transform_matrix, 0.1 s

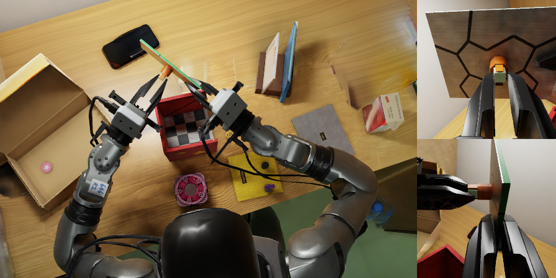R 342 3 226, 73 69 6, 67 -72 15, 4. L 354 63 229, 70 -70 13, -65 -71 -28, 9. Camera 97 10 942, 19 -3 -98, -15 -99 0
right matrix: -0.144 0.674 0.725 0.342 0.071 -0.724 0.686 0.003 0.987 0.150 0.056 0.226; gripper: 0.004
left matrix: -0.288 -0.650 0.704 0.354 -0.116 -0.706 -0.699 0.063 0.951 -0.283 0.128 0.229; gripper: 0.009

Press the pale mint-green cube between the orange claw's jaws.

right matrix: -0.135 0.691 0.710 0.338 0.060 -0.710 0.702 0.007 0.989 0.137 0.054 0.225; gripper: 0.000
left matrix: -0.297 -0.647 0.703 0.348 -0.117 -0.706 -0.699 0.067 0.948 -0.290 0.134 0.230; gripper: 0.000
